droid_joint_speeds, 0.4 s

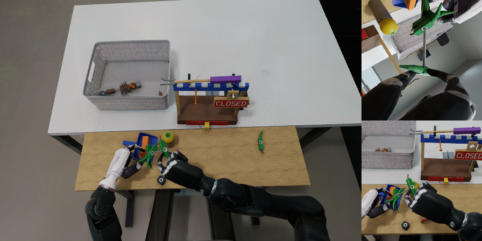R joints -38 -25 59 -30 -110 4 13, 375 50 199, 85 42 -31, -22 83 51, 15, tips 3 94 165, 2 131 184, -10 96 122, -27 101 119, -48 106 117. L joints -7 0 16 -24 38 8 -44, 413 135 95, 33 -81 -49, 93 18 33, 15, tips -4 107 162, -3 144 171, 7 109 114, 24 112 115, 42 111 114. Camera 146 -12 862, 45 2 -89, -4 -100 -4

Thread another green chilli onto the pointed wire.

[0.04, 0.08, 0.04, 0.15, -0.08, 0.03, -0.09, 1.00, 0.000, 0.000, 0.000, 0.000, 0.000, 0.000, 0.000, 0.000, 0.000, 0.000, 0.000, 0.000, 0.000, 0.000, 0.000, 0.00, 0.00, 0.00, 0.00, 0.00, 0.00, 0.00, 1.00, 0.000, 0.000, 0.000, 0.000, 0.000, 0.000, 0.000, 0.000, 0.000, 0.000, 0.000, 0.000, 0.000, 0.000, 0.000]
